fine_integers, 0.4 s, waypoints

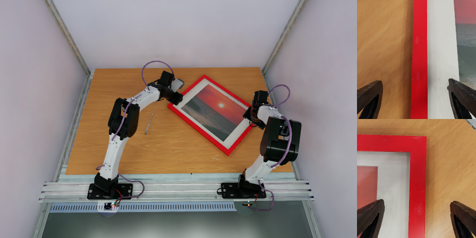R 356 -426 48, 31 -32 -89, -68 -73 2, 72. L 519 3 45, 44 -41 -80, -67 -74 2, 72. Camera -174 2 948, 51 -1 -86, -1 -100 1
35556,-42638,4793,26854,-10529,6248,7212,51875,347,4539,25862,-9815,8586,7162

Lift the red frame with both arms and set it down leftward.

35533,-42652,2307,26919,-10406,6286,7249,51607,222,1991,25575,-10045,9151,7267
